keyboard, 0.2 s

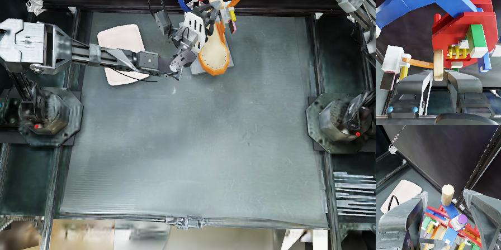R 38 498 575, -59 53 61, 71 -1 70, 50. L 84 670 527, 52 0 85, 0 -100 1, 14. Camera 937, 1 96 28, 100 -1 0

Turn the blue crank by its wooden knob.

R> a2 f2 w4 L> x14
